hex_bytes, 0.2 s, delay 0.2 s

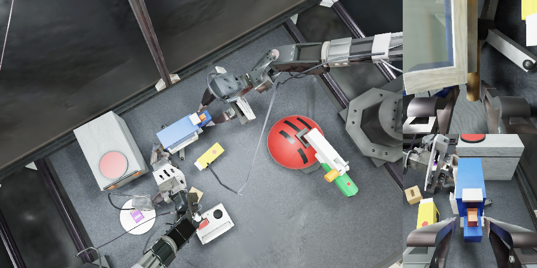R 7 644 155, -72 54 -43, -50 1 87, 37. L -121 710 78, -41 43 80, 22 90 -37, 26. Camera 753, 0 99 17, 100 0 0

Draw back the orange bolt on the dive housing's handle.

7FD7F6803800800800496800800800800800800807
